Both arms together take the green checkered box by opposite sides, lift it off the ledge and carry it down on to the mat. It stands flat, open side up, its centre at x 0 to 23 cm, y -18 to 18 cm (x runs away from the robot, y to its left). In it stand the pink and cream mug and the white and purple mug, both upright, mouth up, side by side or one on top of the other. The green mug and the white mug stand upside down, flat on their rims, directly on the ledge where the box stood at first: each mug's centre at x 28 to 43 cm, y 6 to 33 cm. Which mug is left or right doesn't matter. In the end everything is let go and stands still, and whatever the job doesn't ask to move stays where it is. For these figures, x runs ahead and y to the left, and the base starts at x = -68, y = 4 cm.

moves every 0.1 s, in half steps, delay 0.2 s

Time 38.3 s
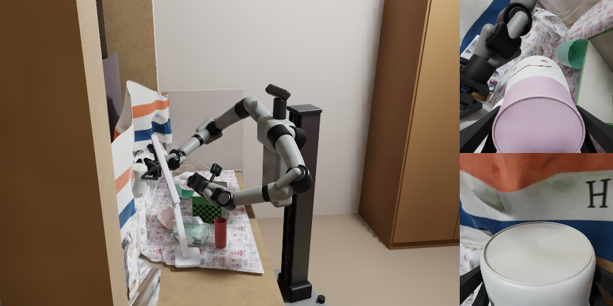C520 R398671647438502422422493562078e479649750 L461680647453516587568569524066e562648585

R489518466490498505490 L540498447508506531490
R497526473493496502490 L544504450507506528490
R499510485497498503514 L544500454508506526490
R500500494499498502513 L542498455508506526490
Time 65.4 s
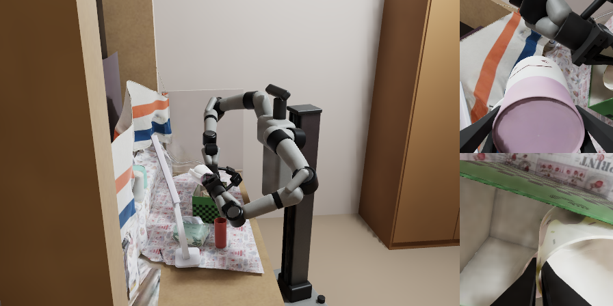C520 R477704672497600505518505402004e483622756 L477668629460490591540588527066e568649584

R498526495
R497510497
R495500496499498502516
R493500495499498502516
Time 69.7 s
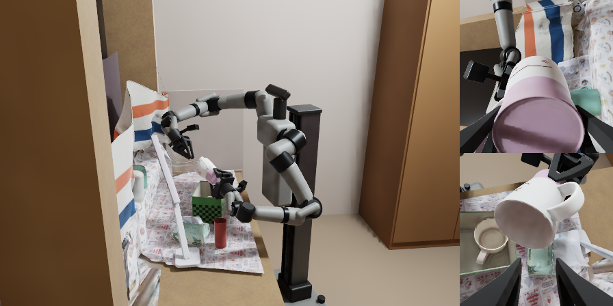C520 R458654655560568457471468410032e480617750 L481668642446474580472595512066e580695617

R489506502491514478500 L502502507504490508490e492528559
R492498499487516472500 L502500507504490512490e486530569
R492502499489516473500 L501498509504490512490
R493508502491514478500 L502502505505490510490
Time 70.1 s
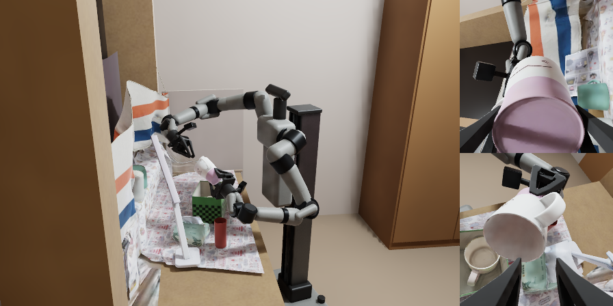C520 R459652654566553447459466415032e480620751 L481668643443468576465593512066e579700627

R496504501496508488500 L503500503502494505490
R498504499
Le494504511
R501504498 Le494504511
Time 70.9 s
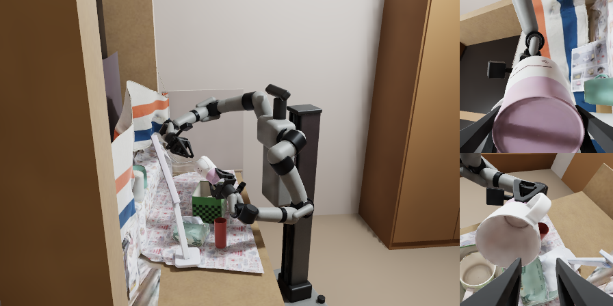C520 R457652654568542440449467420032e480623753 L481668645441464572459591512066e577704637

R527528467508504494500
R539534463508502494500
R538528465505500498500
R532520469
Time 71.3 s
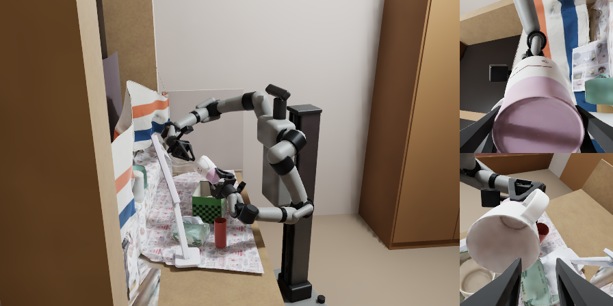C520 R460656651567541439446472421032e480623752 L481668644441463572459590513066e577704637

R533520472
R523512483502496501469
R508504494501498503469
R500502500501498503482 Le493502508
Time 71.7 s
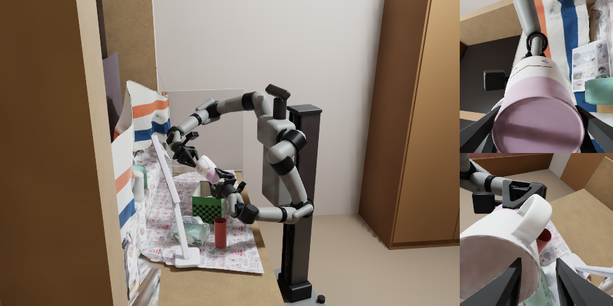C520 R466660645568541439445473421025e479624751 L481668645441463572459590513066e577704637

Le493502508
hold
hold
L500502500500502500524
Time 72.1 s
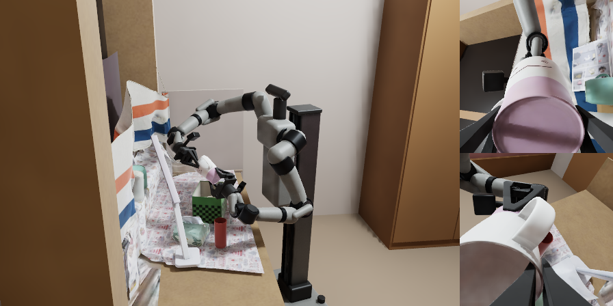C520 R467660645568541440446473420005e479624750 L481668645441463572459590512066e576704638

L500502500500500500524
R492470504 L513482488500500500521
R486440510 L524466475
R483422513 L530462470
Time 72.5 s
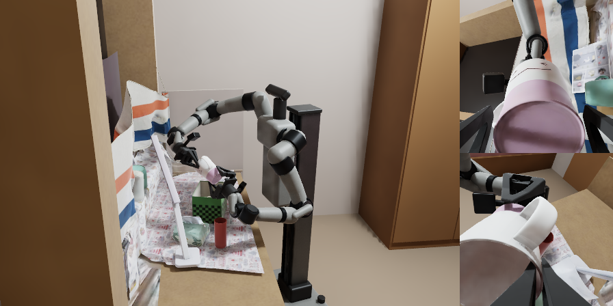C520 R467660645568542440446474420005e479624750 L482667645442463572459590513086e577704637

R481426517 L528468476
R489460513 L514486484
R495484507 L502498494
R499496504
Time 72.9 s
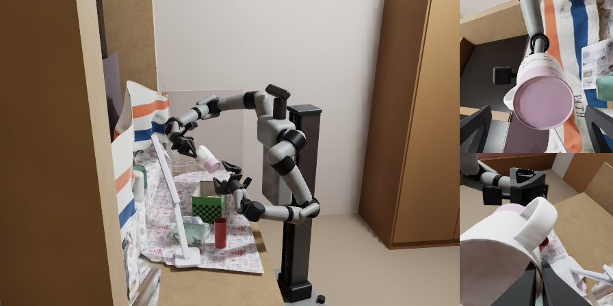C520 R464649647568543441447473420005e480619751 L487660639442462572458590513087e582701631

R499498504
R499498504
hold
hold
hold
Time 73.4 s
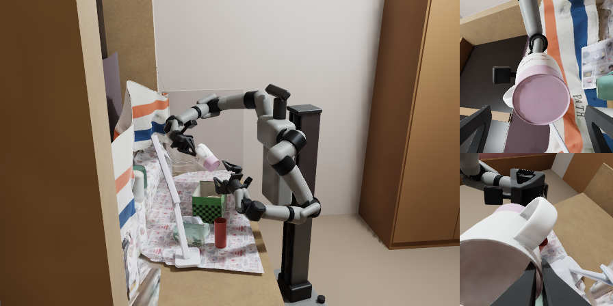C520 R464648647568543440446473420005e480618751 L487660639442462572458590513087e583701630

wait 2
R506504506499494508496
R510512512500486517496
R515522518501476528496
R517524519499472532496
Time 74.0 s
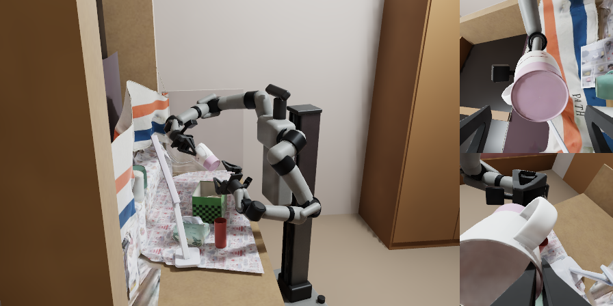C520 R464648648568544442449472419005e480618751 L487660639441463572459590513087e583701630

R519524517499472532496
R520526516499472532496
R520526516499472532496
R522522514499470532496
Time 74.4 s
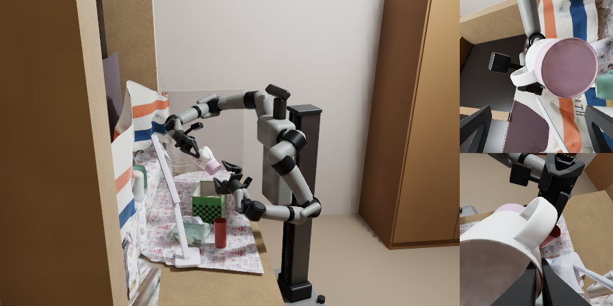C520 R467653653567558454470464412005e480618751 L487660639441463572459590513087e583701630

R522520516499470532496
R521520518499470532496
R519522519501470532496e505474491
R516522521501470532496e507470492
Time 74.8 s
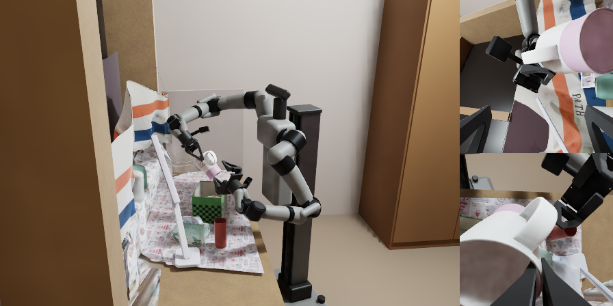C520 R471658657561572466496460408005e480617751 L487660639441463572459590513087e583701630

R516520521501470532496
R516520521499472532496
R519522524500470530496
R515524529502472530496
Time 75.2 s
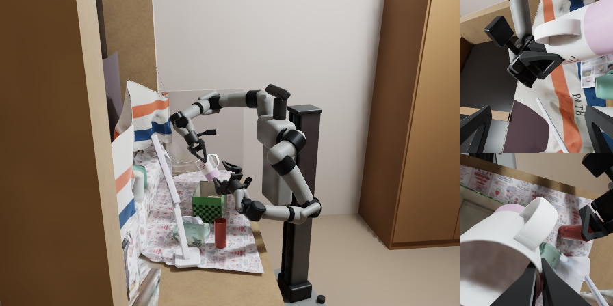C520 R474661661549584478524463410005e481613750 L487660639441463572459590513087e583701630

R515524531504472529496e514470503
R515520529504470529496e515468501
R511516527504470531496
R514514526502470530496
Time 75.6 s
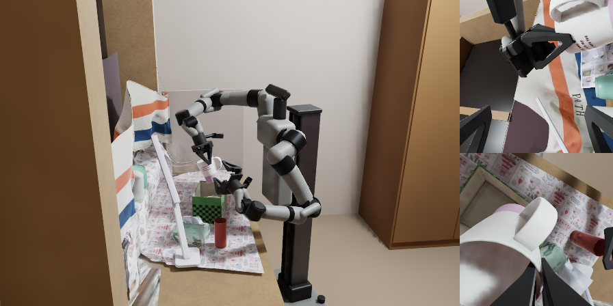C520 R477666666534593488548472417005e483610751 L487660639441463572459590513087e583701630

R513518530503470529496
R511516529503470529496
R511528529503472529496
R511540527501472528496
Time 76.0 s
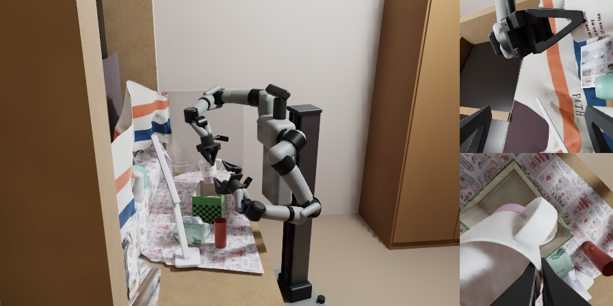C520 R480670672516599496569486429005e485608754 L487660639441463572459590513087e583701630

R508560520500482517496
R506572513502490507496
R502552505
R506552500
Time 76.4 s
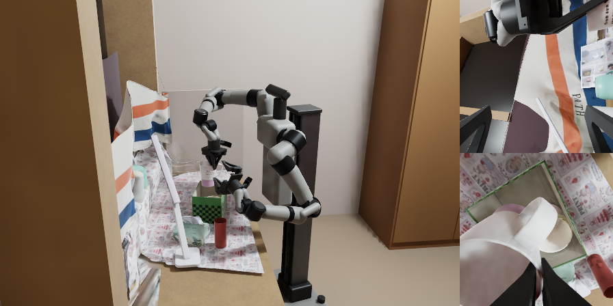C520 R481678676499600498580499441005e485611757 L487660639441463572459590513087e583701630

R505566498
R509554499
R513554498
R506562496
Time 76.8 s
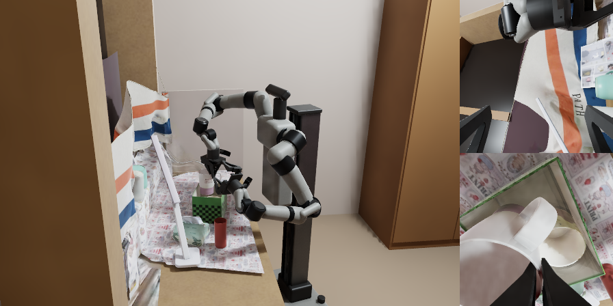C520 R480689677498600498580500440005e483619758 L487660639441463572459590513087e583701630

R508552496
R511550498
R505558498
R508560496
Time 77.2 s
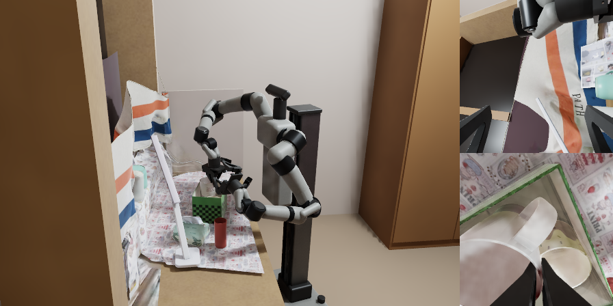C520 R481698677499600498581500441005e482627758 L487660639441463572459590513087e583701630

R509554499
R508530496
R505514498
R503504497500500500515
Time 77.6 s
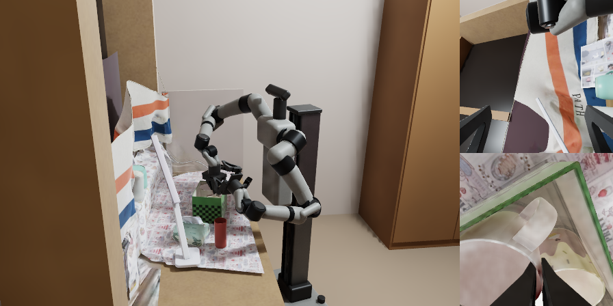C520 R481708677499600498581500441005e482633757 L487660639441463572459590513087e583701630

R501502498500500500515
R503476499500500500513
R503452499
R500418500
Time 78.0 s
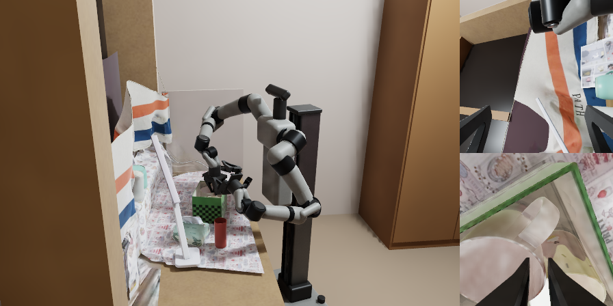C520 R482708677499600498580499440017e482633757 L487660639441463572459590513087e583701630

R499402504
R500394513499498502540
R501396520499498504540
R505418523501498503540e533426516
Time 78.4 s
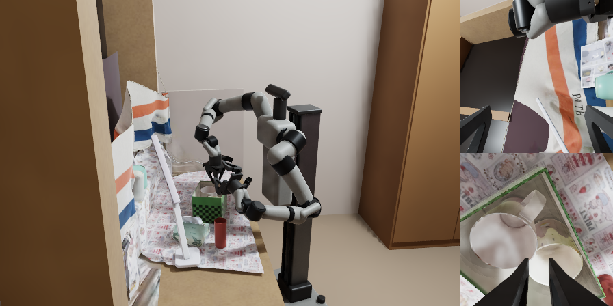C520 R483692677501600498580498440025e483622758 L487660639441463572459590513087e583701630

R505438521501498503539e528440510
R504470512502498501527
R502494507502500501512
R505504504
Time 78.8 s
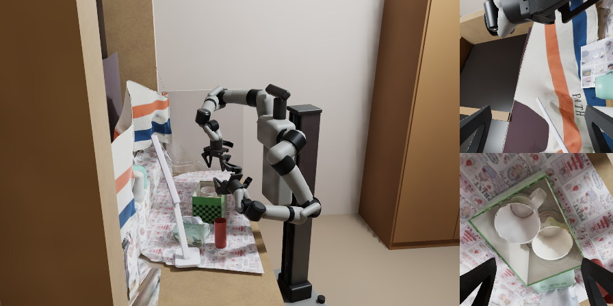C520 R483677680499600497581499441083e488610761 L487660639441463572459590513087e583701630

R503504503
R504504501
R504504501
R502504501
hold
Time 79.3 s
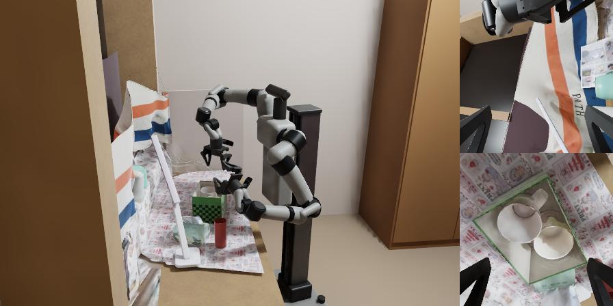C520 R483676681499600498580500441089e489608761 L487660639441463572459590513087e583701630

hold
hold
hold
hold
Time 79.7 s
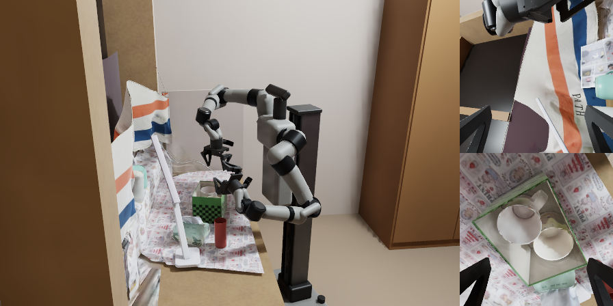C520 R484676681499600498581500441089e489608761 L487660639441463572459590513087e583701630

hold
hold
hold
hold
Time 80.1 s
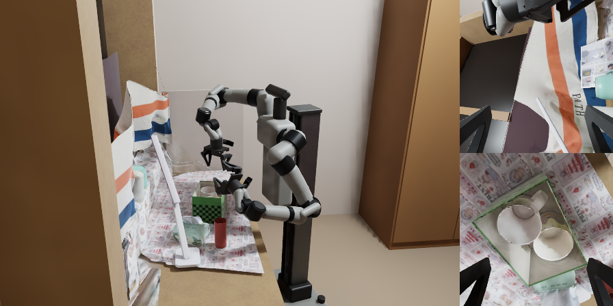C520 R484676681499600498581500441089e489608761 L487660639441463572459590513087e583701630

hold
hold
hold
hold
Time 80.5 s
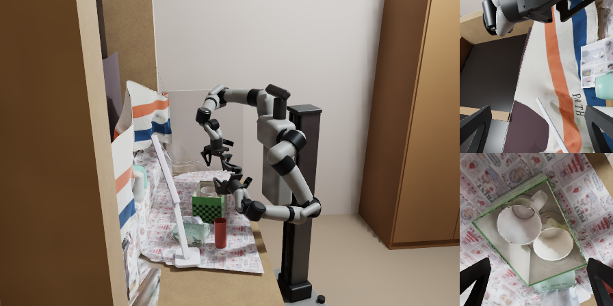C520 R484676681499600498581500441089e489608761 L487660639441463572459590513087e583701630

done
